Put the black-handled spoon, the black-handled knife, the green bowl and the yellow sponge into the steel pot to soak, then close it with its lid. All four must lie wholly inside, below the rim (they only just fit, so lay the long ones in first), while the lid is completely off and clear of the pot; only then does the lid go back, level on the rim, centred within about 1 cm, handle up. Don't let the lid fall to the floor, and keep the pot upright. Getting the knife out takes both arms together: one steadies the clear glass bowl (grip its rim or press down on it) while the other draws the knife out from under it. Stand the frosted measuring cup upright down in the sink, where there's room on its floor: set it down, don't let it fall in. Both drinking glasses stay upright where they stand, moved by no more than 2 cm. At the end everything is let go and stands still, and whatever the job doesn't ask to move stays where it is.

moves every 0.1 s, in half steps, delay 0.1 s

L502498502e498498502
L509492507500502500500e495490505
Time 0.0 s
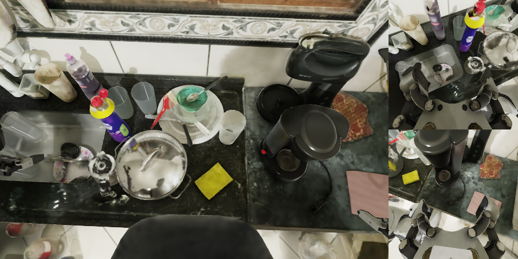C567 R614639269475557578595501530121e606638153 L391637305536559573591497458121e371650200

L520484513500506500500e490478512
L530478519500508500500e485466519
L541472524498510498500e482456523
L551468528496514499500e479446532
L560464532496514501500e480436538
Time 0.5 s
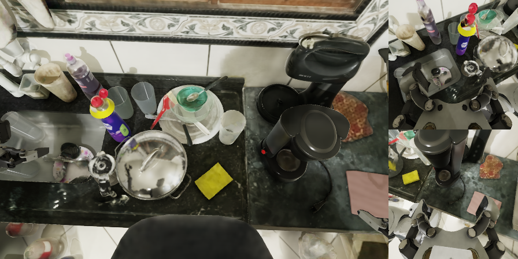C567 R614639269475557578595501530121e606638153 L400630310543559569587495450121e368641205

L569462535496514501500e483428541
L581462535494516501500e488420547
L589466536492516499500e493412554
L597468536490516502500e502406559
L604474537488514502500e511402565
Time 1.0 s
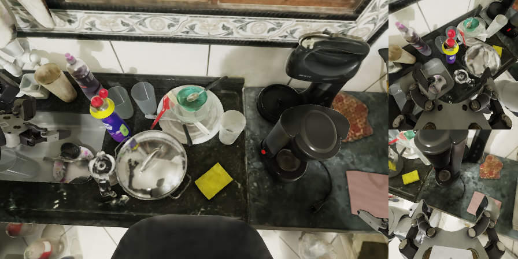C567 R614639269475557578595501530121e606638153 L421620319552562559579492439121e367620218

L614482537488512502500e522400567
L617486535487510504500e534398567
L621492532487510506500e547400571
L627502531487508506500e559404571
L628516527485506507500e571410569
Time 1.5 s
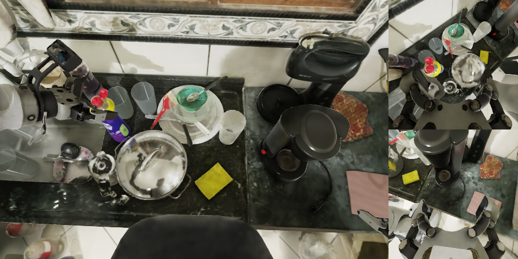C567 R614639269475557578595501530121e606638153 L453616328555569546573486434121e377596235

L628524523487504508500e582416565
L625534521488502510500e592424562
L625542517490502512500e601432560
L622550514490500512500e606444553
L615558507492498514500e611454546
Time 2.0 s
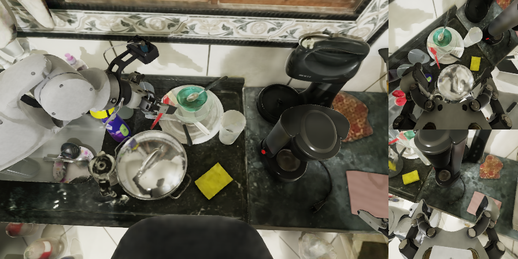C567 R614639269475557578595501530121e606638153 L486624332551577538573484434121e400577250

L610562504494498513500e612464540
L604564501496498513500e613474533
L595566498498498514500e612482528
L586568493498498514500e607490520
L578566493500498512500e600496515
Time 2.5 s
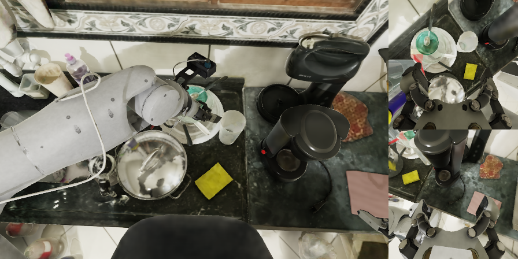C567 R614639269475557578595501530121e606638153 L512640332541584536576490436121e427570258

L569562490502498512500e591502509
L559558488502498512500e582506504
L551552489502500510500e571508502
L541544491501500508500e559510500
L531536493501498506500e546508498
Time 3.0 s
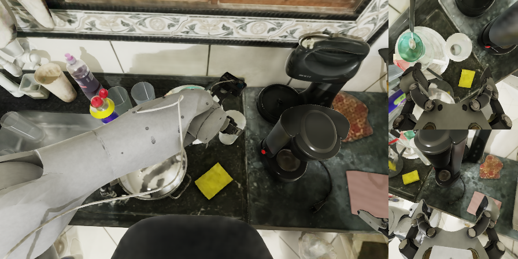C567 R614639269475557578595501530121e606638153 L527654329533587538578498437121e446571260

L523526494e534506498
L512516498e518504499
L502506502e506502501
hold
hold
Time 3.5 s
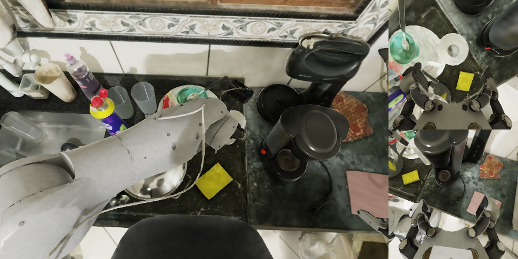C567 R614639269475557578595501530121e606638153 L530657329532587538578499437121e454574261

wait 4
L511530518e519522515
L532586547e546564545
L534608547e553578550
L517566519e529546528
L505516505
L500498502
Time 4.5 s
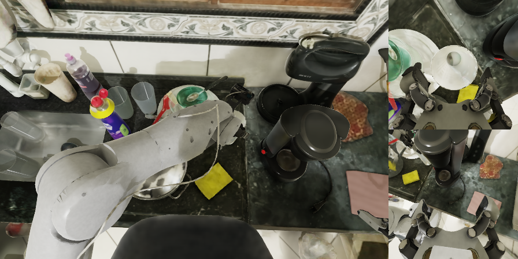C567 R614639269475557578595501530121e606638153 L535672336532587538578499438121e460583267

L500500500
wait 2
L500500498502500502495
L500500498500500502495
L502498500500502500490
L502498502500500500490
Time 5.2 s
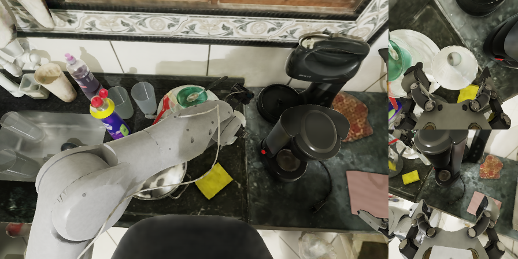C567 R614639269475557578595501530121e606638153 L535672336531587538578500437114e460583267

L500500500500500500490
L500500500500500500490
L500502498500500500490
L500500500500500500490
L500500500500500500490
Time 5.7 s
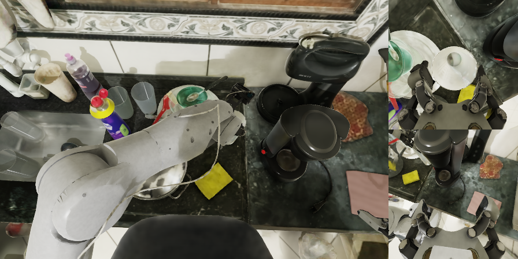C567 R614639269475557578595501530121e606638153 L535672336531587539578500437095e460583267

L500500500500500500490
L500500500500500500490
L500500500500500500490
L500500500500500500490
L500500500500500500495
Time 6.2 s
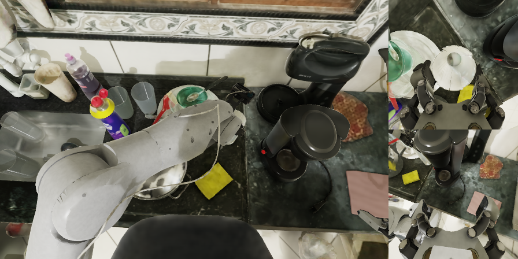C567 R614639269475557578595501530121e606638153 L535672336531587539578500437090e460582266

L500500500500500500495
L500458500500500500495
L500416500500500500505
L489392496
L475396486
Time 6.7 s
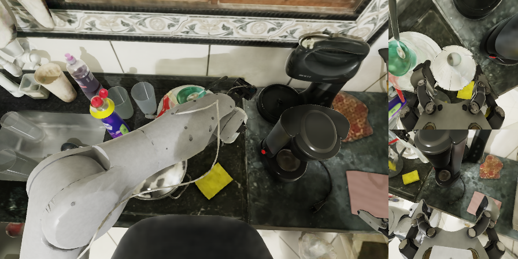C567 R614639269475557578595501530121e606638153 L534660335531587538578500437090e456577262

L456414467502496500500
L444426455
L435434450500496500500e425448454
L433436451e423456452
L436436448502496500500
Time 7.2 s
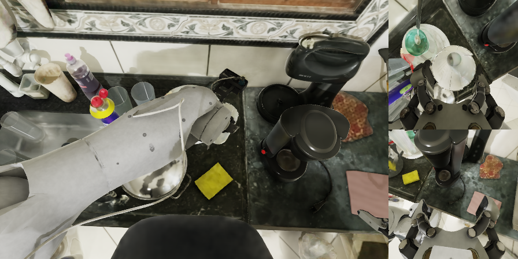C567 R614639269475557578595501530121e606638153 L520642325530587539580500440090e442564251

L434436448
L434436448502496500500
L433436451
L433436451502496498500
L433436453502494498500
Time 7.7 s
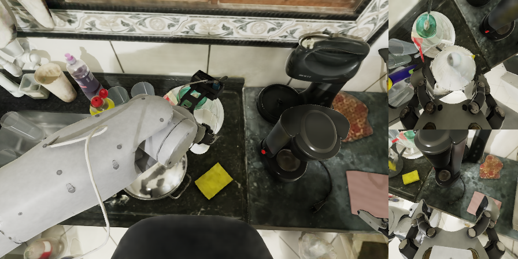C567 R614639269475557578595501530121e606638153 L503626311528587540582500443090e425557236

L433436451
L435436450502496500500
L461460472
L489486494
hold
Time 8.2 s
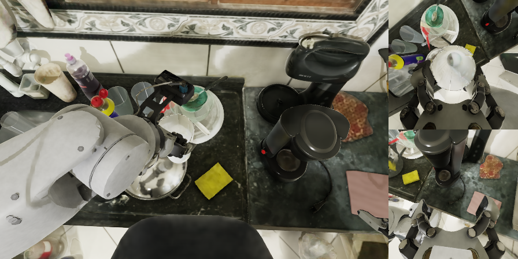C567 R614639269475557578595501530121e606638153 L491616302527587542584500445090e414557223

hold
hold
L485494507502496502500e495500495
L443480520507488503500e479506481
L388460533511478504500e453514463
L336448538515468504500e430526449
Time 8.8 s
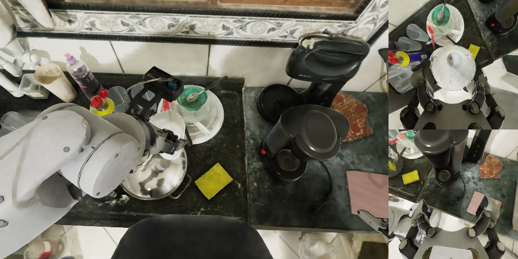C567 R614639269475557578595501530121e606638153 L479612306521585547588505453090e408559219

L300448528515460504500e416540437
L279462511512454500500e408556435
L278482495508454497500e404572437
L290512481501458494500e406586447
L317538472496462490500e412598460
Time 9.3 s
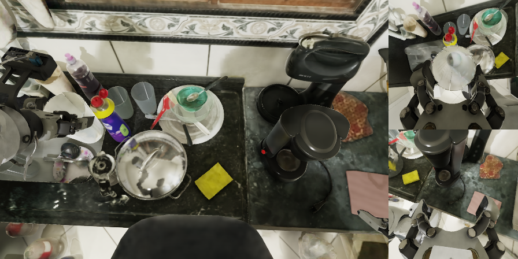C567 R614639269475557578595501530121e606638153 L423605308498581558599509491090e387573206

L353560470494468489500e423602477
L392572476492478487500e436600491
L430574483490484488500e450592504
L458566491490490491500e462576513
L479550495493496495500e476558514
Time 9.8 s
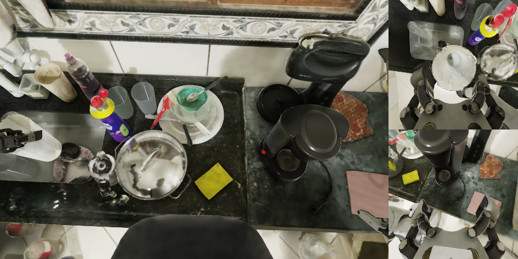C567 R614639269475557578595501530121e606638153 L396622303493586551599502511090e372595203

L491530497e485534509
L500512500e494514503
hold
hold
hold
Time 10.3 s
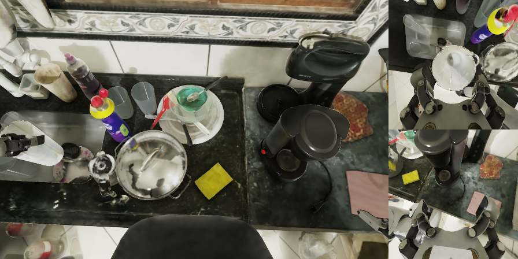C567 R614639269475557578595501530121e606638153 L395626303494587549599501512090e369603206

hold
L495502509e497506505
L481514534504502497500e491522520
L463538567508506497500e484548537
L449568594510508496500e483570556
L447602608507510495500e485588567
L452636614503512495500e494604574
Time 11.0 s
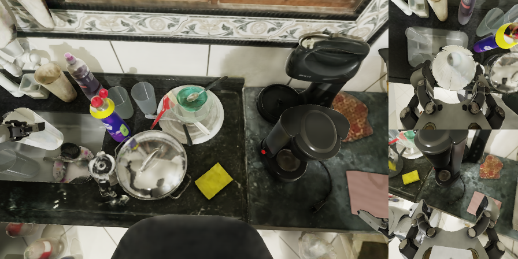C567 R614639269475557578595501530121e606638153 L385639321497583556600499506090e367615215

L468670609500514498500e505612576
L487700591494516499500e518618570
L514714569489518498500e529616562
L532706547490520500500e537604549
L545684527488520500500e539588538
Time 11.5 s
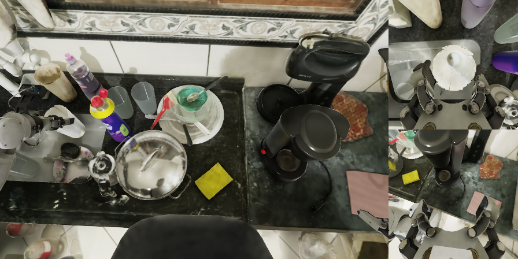C567 R614639269475557578595501530121e606638153 L383685344505584554599501489090e370640231

L544644511490516500500e533566527
L531586503494510499500e520540513
L512536498e509516505
L500508500
hold
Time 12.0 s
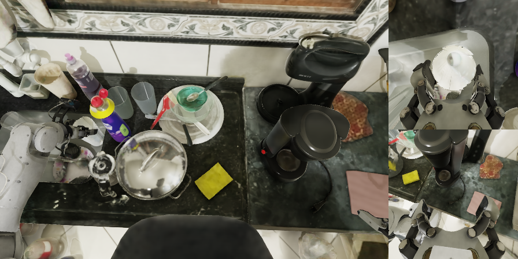C567 R614639269475557578595501530121e606638153 L389705345509587549598500481090e376652236

hold
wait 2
R500500500500500500460 L500504500
R500500500500500500460 L500508500
R500500500500500500460 L500510500
R500500500500500500460 L500508498
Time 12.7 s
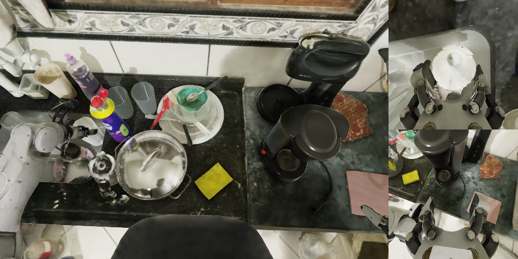C567 R614639269475557578595501530078e606638153 L389706346509587549598500481090e376652236

R500500500500500500460 L502508498
R500500500500500500466e497488494 L500508498
R500500500500500500481e497486494 L500508500
R502502498498500500493 L500508500
L502508500
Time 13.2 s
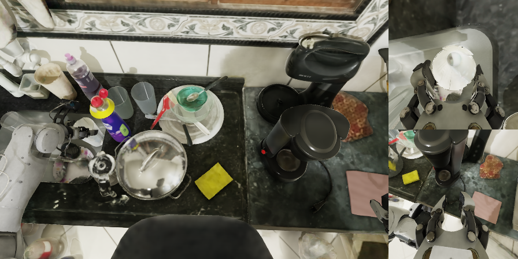C567 R614639269475557578595501530029e606637153 L389708345509587549598500481090e376653236

L502508500
L502508498
L500508498
L500506498
L500504498
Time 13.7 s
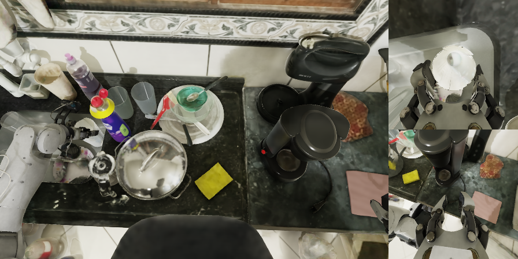C567 R614639269475558578595501530029e606637153 L389709345509587549598500481090e376653236

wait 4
L500500500
hold
hold
hold
L500500500500500500516
L500500500500500500516
L500498500500500500510
hold
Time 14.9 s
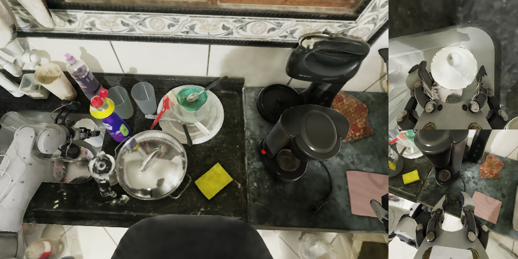C567 R614639269475558578595501531029e606637153 L389709345509587548598500481105e376652235

hold
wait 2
L498472486
L495448472
L488434466
L490436463
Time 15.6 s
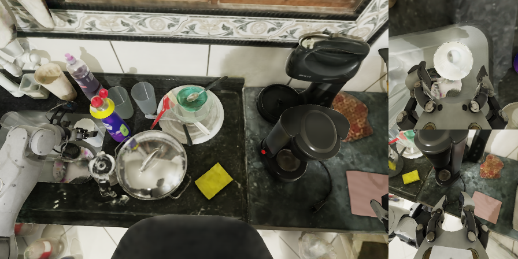C567 R614639269475558578595501531029e606637153 L389701341510587549598499481106e373649232

L492464479
L497490492
L501504496
hold
hold
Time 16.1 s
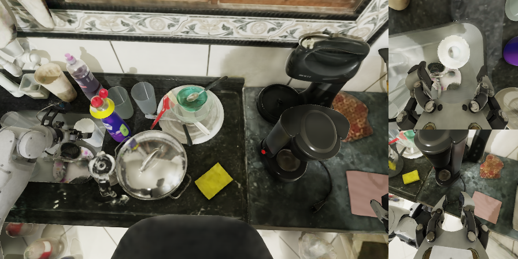C567 R614639269475558578595501531029e606637153 L388696338509587549598500481106e370643228

hold
L512460478500496500460
L527420455500492500460
L532400448500494502460
L531404446498494502461
L529404446498492502473
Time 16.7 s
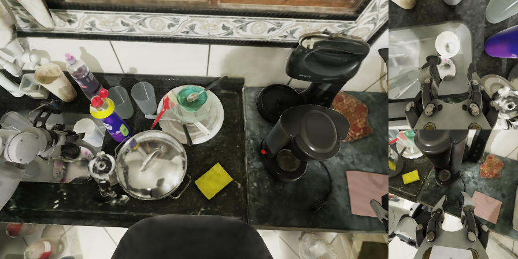C567 R614639269475558578595501531029e606637153 L394678328507587548599499488048e367629222

L529404446501492504487
L532406448499494506500e514366461
L534408450499492504500
L552408459500488502500
L565408465502486502500
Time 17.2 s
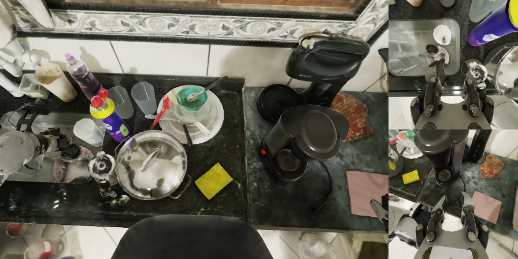C567 R614639269475558578595501531029e606637153 L404654315501588548600499498035e369602215

L578416472502486502500
L583424476500486502500
L588430479500486502500
L588430483500484502500
L588430483501484504500e570402517
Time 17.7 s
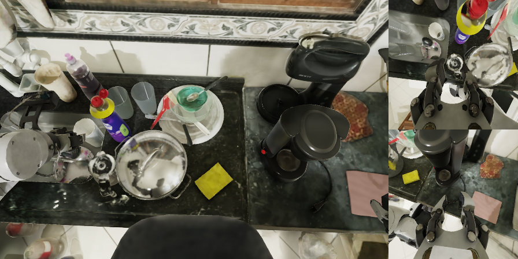C567 R614639269475558578595501531029e606637153 L425635308494588547599499514035e377585217

L589426485503484504500e593390496
L549456492503492504500
L511482502
L498498502
L498498502
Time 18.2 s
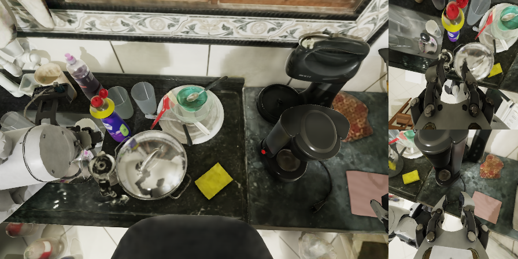C567 R614639269475558578595501531029e606637153 L436626306490588547598500521035e390570220

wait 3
L503502508e503498506
L516514524497504496500e512492520
L534534543492508491500e525486540
L547554561492510487500e536482559
L562570577493508483500e546486577
L574584587494506479500e554494592
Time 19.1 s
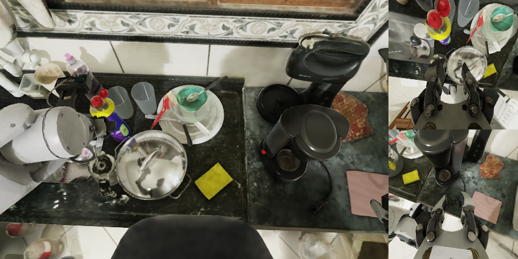C567 R614639269475558578595501531029e606637153 L447635319502589545599491514035e396568230

L585594593496502474500e560504601
L587602595499496470500e561516605
L582602589501492469500e560528599
L570598579502488473500e556536590
L558588567502486477500e548540577
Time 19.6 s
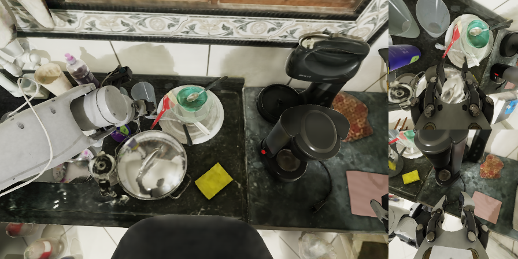C567 R614639269475558578595501531029e606637153 L469657343525584548592463517035e410571252

L543570548501488484500e536536557
L525544526501492492500e522522535
L512518508e510510512
L504504501
hold
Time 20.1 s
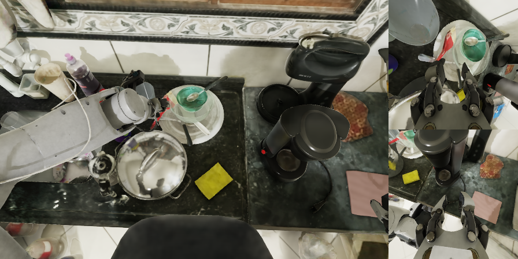C567 R614639269475558578595501531029e606637153 L475666350528581551587457522035e417578263

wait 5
L509524517e514516520
L526568548e539548552
L531584552e547558559
L516552524e526536532
L503514506
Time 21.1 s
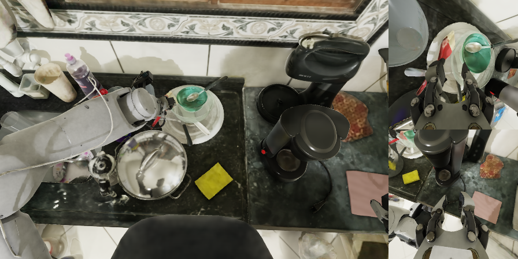C567 R614639269475558578595501531029e606637153 L480678358528582550587456522035e422584270

hold
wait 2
L498500500500500500494
L498500500500500500494
L500500500500500500488
L500500500500500500488
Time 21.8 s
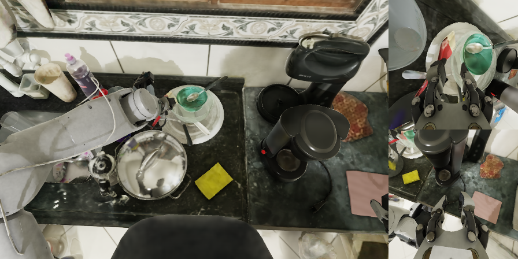C567 R614639269475558578595501531029e606637153 L480678358528582551587456522026e423585271

L500500500500500500488
L500500500500500500489
L500500500500500500490
L500500500500500500492
L500500500500500500495
